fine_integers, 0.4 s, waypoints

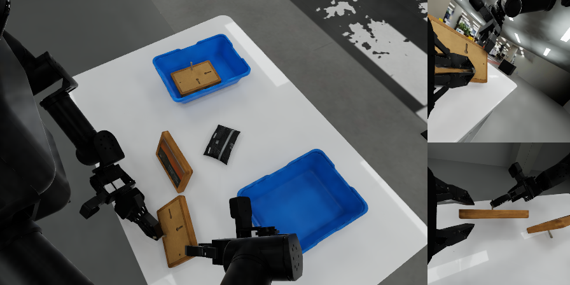R 227 -287 87, -54 50 -68, 72 -15 -68, 44. L 160 -201 49, 27 -95 -16, -55 -2 -83, 6. Camera 203 -455 934, 24 43 -87, 87 -50 -1
22651,-28704,8667,-19171,-13250,2191,4365,15977,-20103,4897,9234,-20581,19031,629

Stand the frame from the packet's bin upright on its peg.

22269,-28378,8495,-19126,-13216,2203,0,15974,-20101,4902,9224,-20566,19041,0
